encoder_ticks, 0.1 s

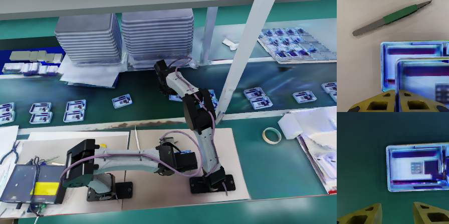R joints 21 127 108 -51 14 32, 488 -78 81, 40 -10 -91, -22 -98 1, 27. L joints -84 90 63 -60 -25 -84, 97 -38 95, 42 0 -91, 0 -100 0, 2. Camera -152 -45 878, 54 -1 -84, -6 -100 -3
2292,3495,3278,1467,2204,2410,27,1089,3075,2762,1367,1767,1095,2

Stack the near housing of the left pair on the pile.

2292,3495,3279,1467,2204,2410,26,1090,3076,2761,1366,1767,1097,0
